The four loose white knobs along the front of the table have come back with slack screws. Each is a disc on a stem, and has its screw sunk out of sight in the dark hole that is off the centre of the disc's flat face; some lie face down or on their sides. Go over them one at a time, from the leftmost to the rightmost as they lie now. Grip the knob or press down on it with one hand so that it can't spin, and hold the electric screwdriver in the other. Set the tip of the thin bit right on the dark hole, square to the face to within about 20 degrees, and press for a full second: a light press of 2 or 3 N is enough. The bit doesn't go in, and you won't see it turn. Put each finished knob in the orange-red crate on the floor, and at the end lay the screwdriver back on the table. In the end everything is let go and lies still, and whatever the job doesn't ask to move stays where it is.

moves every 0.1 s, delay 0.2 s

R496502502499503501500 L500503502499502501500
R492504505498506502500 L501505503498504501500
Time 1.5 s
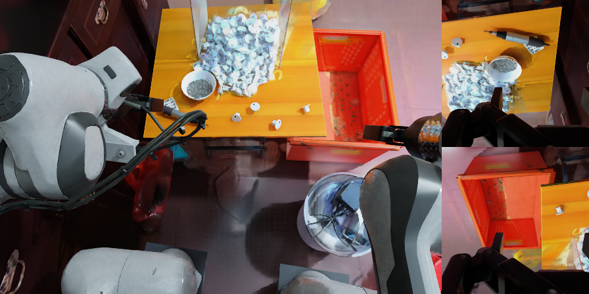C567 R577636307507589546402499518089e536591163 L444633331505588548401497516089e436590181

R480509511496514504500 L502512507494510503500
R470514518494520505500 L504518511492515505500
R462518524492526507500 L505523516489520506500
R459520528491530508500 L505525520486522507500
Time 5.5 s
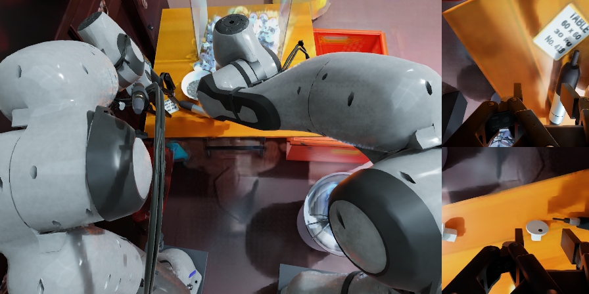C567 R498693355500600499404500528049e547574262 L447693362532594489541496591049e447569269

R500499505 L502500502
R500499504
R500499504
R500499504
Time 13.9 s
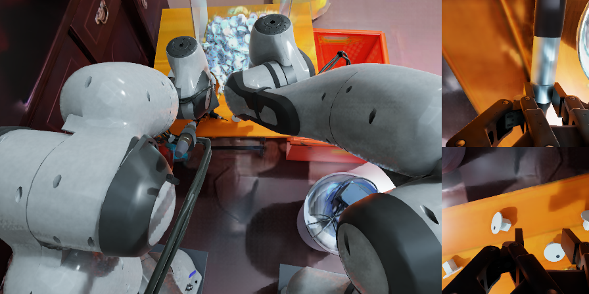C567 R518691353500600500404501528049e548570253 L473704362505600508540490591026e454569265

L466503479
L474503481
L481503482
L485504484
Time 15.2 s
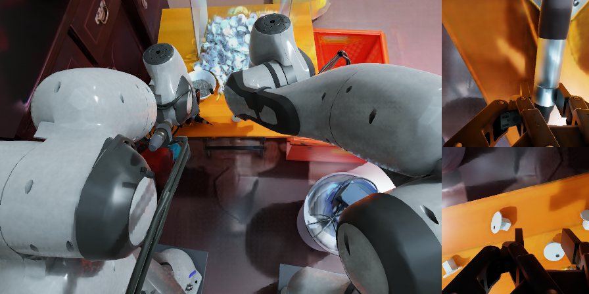C567 R518691353500600500404500528049e548570253 L462706358506600507540491591043e450568263

L500500500
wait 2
R497500501 L499498501499500499500
R493500501 L498496502498501497500
R484501502 L494492504496501494500
R476501503 L491488507494502491500
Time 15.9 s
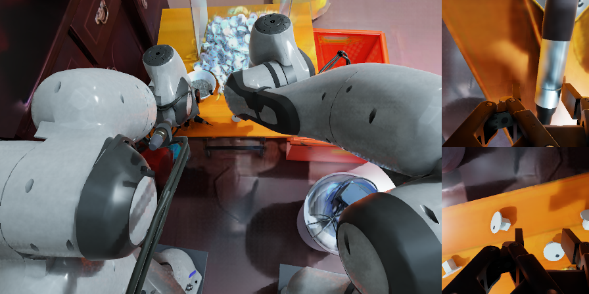C567 R517691353500600500404500528049e548570253 L462706358506600507540491591052e450568264

R470502504 L488485511493503488500
R466503505 L488482515492503486500
R467503506 L488484516492503485500
R468503506500502497500 L488487517492504485500
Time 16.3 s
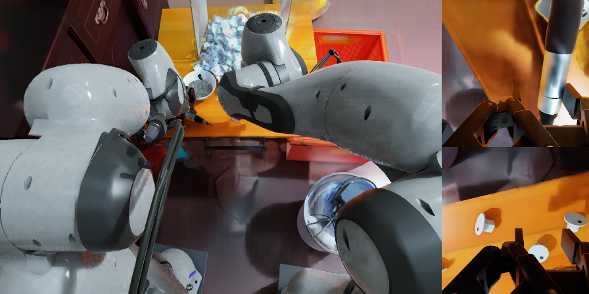C567 R509691354498600500403498526049e548571255 L458704358516599500541493591052e449568266

R475503505499502497500 L491491516493503488500
R481503504499502497500 L494494515494503491500
R488502502499502497500 L498495513496502494500
R494502501499502497500 L501495511497501496500
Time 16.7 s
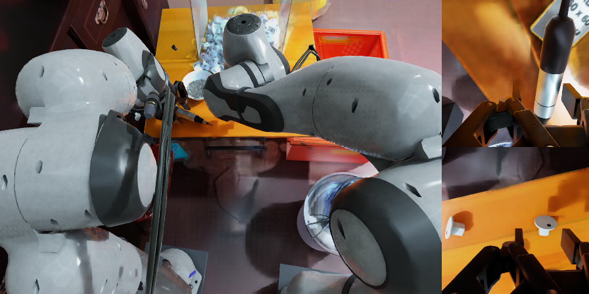C567 R499692356497600501403497526049e547572259 L453703361529595492544495590052e449570271

R498501500499502496500 L502494508498501497500
R500501499499502496500 L502492507499500497500
R501500499499502496500 L502491506
R501500498499502496500 L502491505
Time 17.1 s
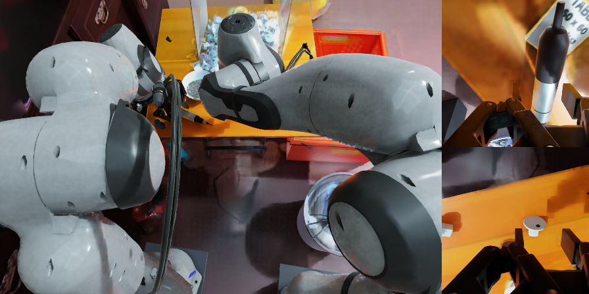C567 R498692357497600501403497526049e547573261 L453703362531595490545495589052e450571273

R502500498499502496500 L502491504
R502500498499502496500 L502492504
R502501497499502496500 L502492504
R502501497499502496500 L502492504
R502501497499502496500 L502492504
R502501497499502496500 L502492504
R502500497499502496500 L502493504
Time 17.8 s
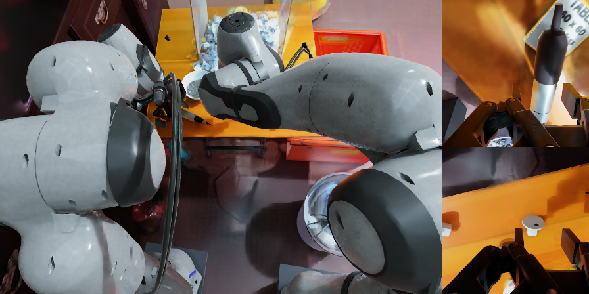C567 R497692357496600501404496526049e547573261 L453703363532594490544495589052e450572274

R502500498499502496500 L501495503
R502500499500501497500 L501497501
R503500500
R503501501
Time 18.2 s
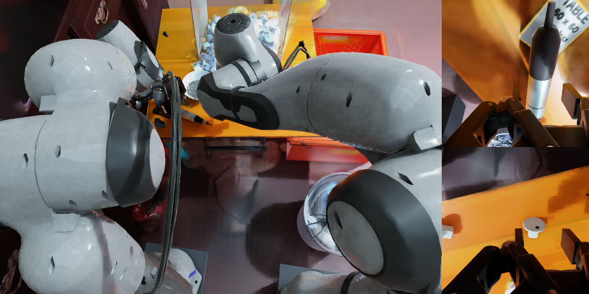C567 R497692356499600500404499527049e547573261 L454701364533594490544495590052e450572274

R503501501
R503501500
R503500500
R503500500
R503507500 L500501499500500500486
R503514500 L500502499500500500486
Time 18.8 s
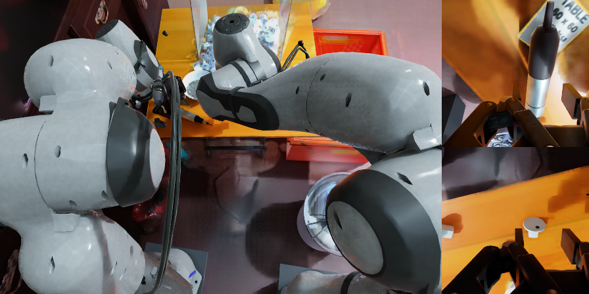C567 R497692356499600500404499527049e547574262 L454701364533594489544495590052e450572274

R503522500 L500503499500500500489
R502528500 L500505499
R501529502 L501508498
R500528502 L501510498
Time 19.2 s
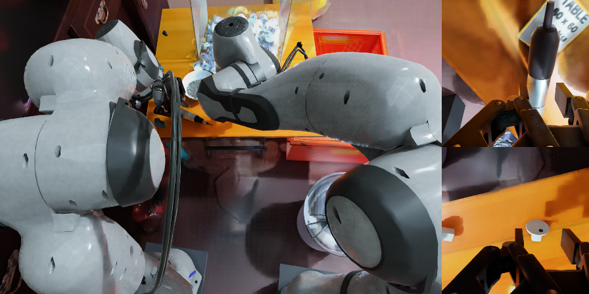C567 R498696356501600498404501527049e547575264 L454701364533594489544495590037e450572274

R499522502 L501511498
R499517502 L500511498
R500511502 L500509499
R500507502 L500508500
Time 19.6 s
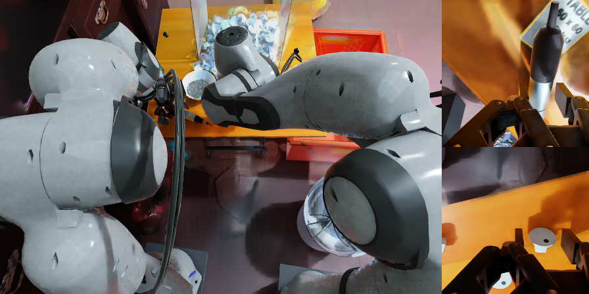C567 R498703356501600497404501527049e548577268 L454703363534594489544495590037e451572275

R500504502503501501500 L500506500
R500503502503501501500 L500504501
R501503501503500500460 L500504501501500501462
R501503501503500500460 L500503501502500501462
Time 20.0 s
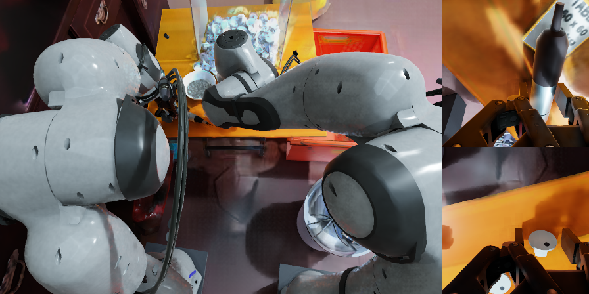C567 R498704356500600498404501527049e548578269 L454704363534593488544496590037e451573276

R501503500503500500460 L500503501502500501466
R501503500502500500464 L500503501502500501474
R501503500502500500470 L500503501501500501474
R501503500502500500470 L500503501501500501474
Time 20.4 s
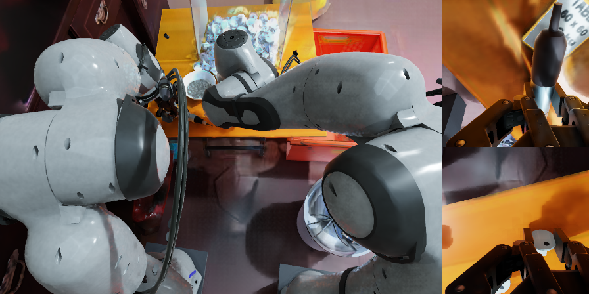C567 R498704356500600498404501527030e548578269 L454704363534593488544496590026e451573276

R501503500502500500470 L500503501
R501503500 L500503501
R501503500 L500503501
R501503499 L500503501
R502503498 L500503501
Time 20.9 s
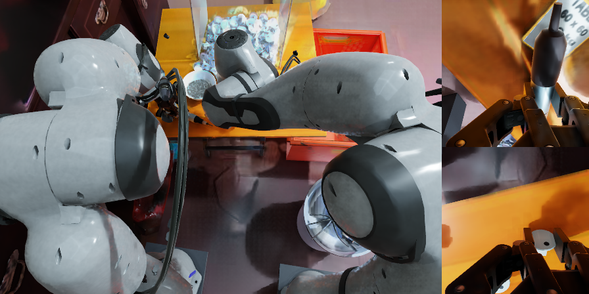C567 R498704357500600499404500527030e548578269 L454704363534593488544496590026e451573276

R502494498501502501490 L496487500498494500490
R502484497500504502490 L491471498495488499490
R508472497497509506490 L489452497488474498490
R513460497494514509490 L490435496482463496490
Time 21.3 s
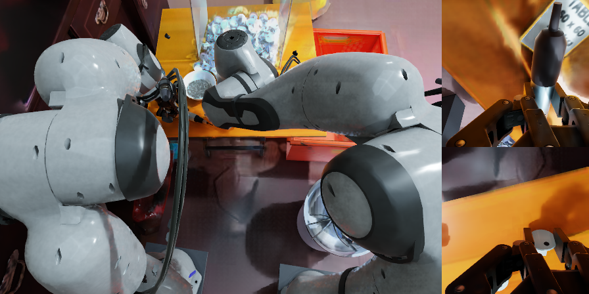C567 R497704357500600499404500528030e548577268 L453704363533594489541496591026e450572275

R525461498491518513490 L498428495477456496490
R532466497489520516490 L505430493474453496490
R536475497487522518490 L521440491470453496490
R537482497486523520490 L534450489467453495490
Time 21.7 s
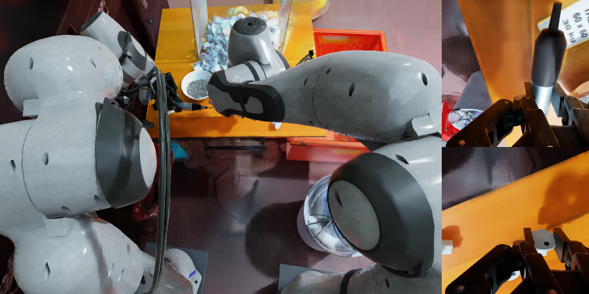C567 R503696358488599496412492546030e550575264 L453690364542590488501513599026e447570271

R535486498486523521490 L545456490465453494490
R533486499487523522490 L553458491465453494490
R531486501487523523490 L557458492463455494490
R530486502487523523490 L558456492462456494490
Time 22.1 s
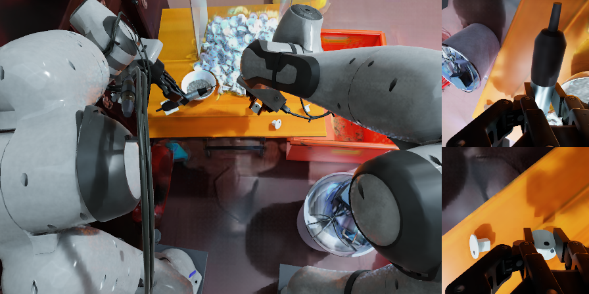C567 R517694359468594490430484570030e556574262 L463680362554583484458543580026e446569268

R527487504487523524490 L557453493460458494490
R523486505488523525490 L556451494458460494490
R516486506488524525490 L556450494456461494490
R511486507489524525490 L556450495455462494490
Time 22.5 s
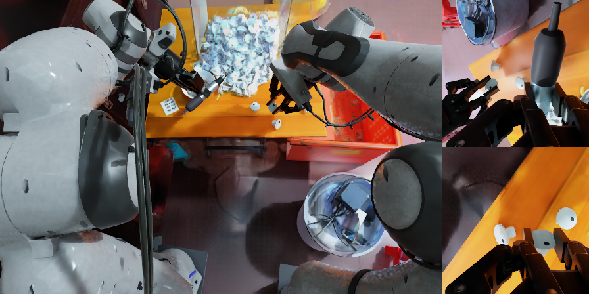C567 R528693359448585491456483588030e563575262 L481672361566573481435568533026e447569267

R507485507489524525490 L559452496453465494490
R505485506488525525490 L561454496452468494490
R504485505488525524490 L564456498449473494490
R503485503488524523490 L565459501447476494490
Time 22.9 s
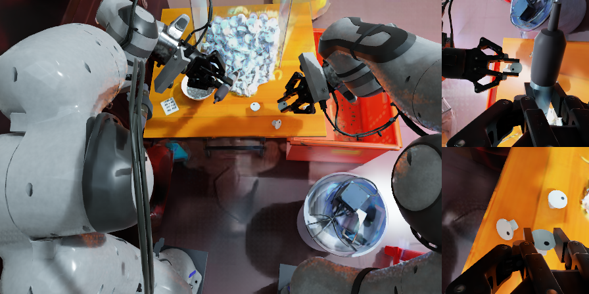C567 R534693360430572499484486598030e569577263 L498662361578559479437573475026e449569268

R501485502491520520490 L566462504446478494490
R500485501493516517490 L566464507446479494490
R498485501495511513490 L563468507448480494490
R496484501496507510490 L559469506450482494490
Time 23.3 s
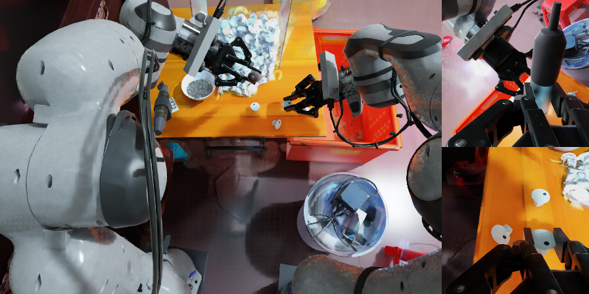C567 R537693361420559510509496600030e573579263 L518653361588541475455550426026e453571271

R495484501498504508490 L543481504459486494490
R494484501499503507490 L529492502467490494490
R494484501500502507490 L515500501477495495490
R495485500500501507490 L506503500483497495490
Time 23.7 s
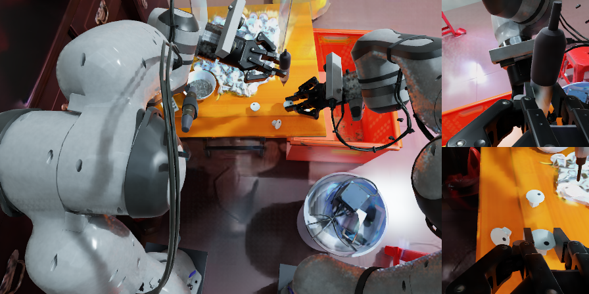C567 R538693362419557513515499599030e574579262 L534651363594526477473515405026e457573275

R495485500500501506490 L502498498489499495490
R495485500500501506490 L500492498492500496490
R495485501500501506490 L499486497495501496490
R495485501500501506490 L499482497496501496490
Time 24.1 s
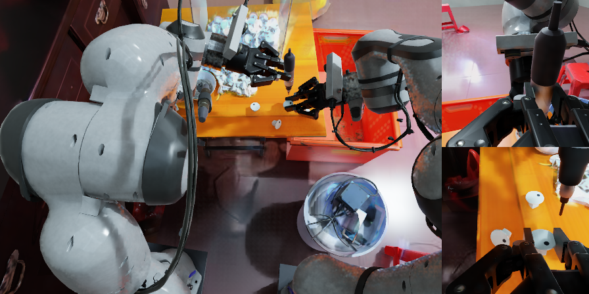C567 R537692361418556513515500599030e574579262 L535657364595522478476504403026e459575279

R495485501500501506490 L499481497497501496490
R495485501501500506490 L500481497497501496490
R495485501501500506490 L500481497497501496490
R497487501501500504490 L500481496497501496490
